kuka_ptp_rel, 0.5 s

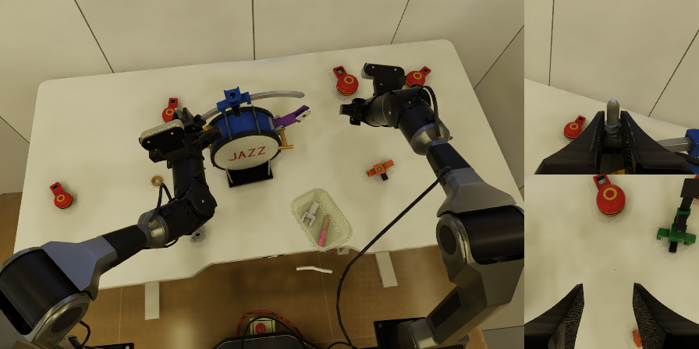R joints 4 106 -80 -2 39 11, 468 -276 146, 51 2 -86, -11 -99 -9, 46. L joints -47 103 -59 -70 -57 29, 436 115 227, 98 12 -16, 16 -95 28, 14. Camera -7 -15 868, 43 -3 -90, -7 -100 -1

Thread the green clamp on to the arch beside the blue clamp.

R: PTP_REL {A1 -3.72, A2 4.99, A3 -0.48, A4 -5.44, A5 -3.79, A6 5.43}
R: GRIP(46.8)
L: GRIP(0.0)
